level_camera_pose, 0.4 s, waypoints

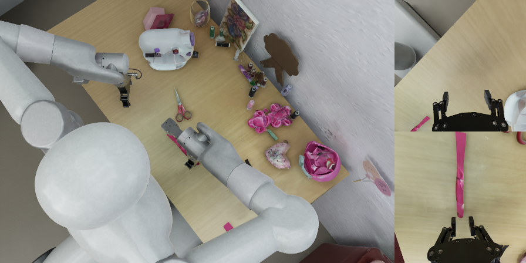R 0 1288 209, 2 100 -1, 69 -1 73, 25. L -239 1246 437, 0 100 0, 3 0 100, 70. Camera 1326, 0 97 23, 100 0 0
R500822302502600499569499573025 L440812359500600500503500600070

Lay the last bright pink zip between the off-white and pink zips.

R499826303502600499568500573022
